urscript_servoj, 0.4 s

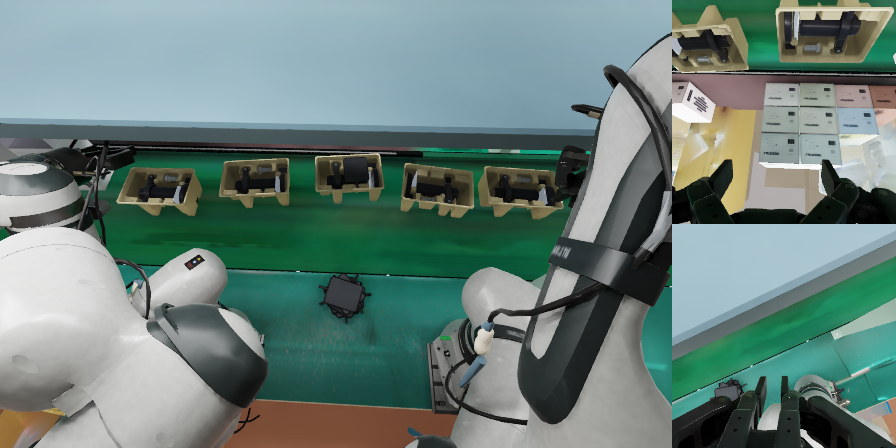R joints -34 -80 6 -137 14 70 -2, 152 -325 530, 26 -1 -97, -41 -91 -10, 19. L joints 49 -57 0 -169 -65 135 -92, 344 536 384, 84 -2 -55, 1 100 -2, 89. Camera -107 -3 919, 46 4 -89, 5 -100 -2
servoj([-0.5960, -1.3945, 0.0973, -2.3856, 0.2459, 1.2227, -0.0318]) # right
rq_move(200) # right
servoj([0.8588, -0.9914, -0.0077, -2.9532, -1.1425, 2.3483, -1.6097]) # left
rq_move(1) # left

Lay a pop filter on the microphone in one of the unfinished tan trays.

servoj([-0.5922, -1.4855, 0.2819, -2.2677, 0.4842, 1.1068, 0.1742]) # right
rq_move(198) # right
